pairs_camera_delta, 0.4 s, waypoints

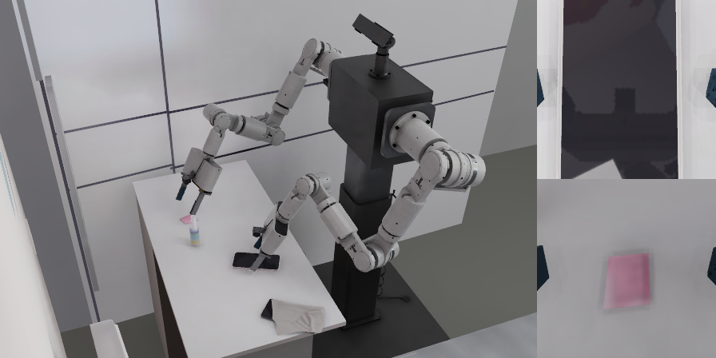R -283 86 2007, -42 87 25, -57 -46 68, 93. L -39 244 1851, -46 71 54, 10 -56 82, 94. Camera 1275, 0 -83 -56

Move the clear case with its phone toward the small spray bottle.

R: position x=+0 y=+1 z=+1 rotation rx=+0.2 ry=+0.1 rz=+0.1 grip=+1 | L: position x=+1 y=+10 z=+4 rotation rx=-0.4 ry=+0.5 rz=-0.6
